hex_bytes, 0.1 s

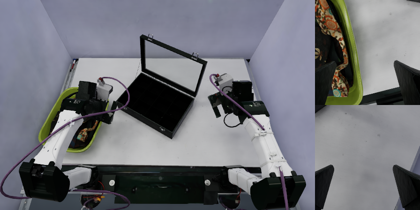R 297 742 453, -5 73 68, 91 -25 34, 93. L -264 787 427, 14 86 50, 93 6 -36, 93. Camera 945, -1 85 52, 100 1 0

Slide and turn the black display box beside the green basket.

8147A483684D81A6FE0008378308218357D6742000
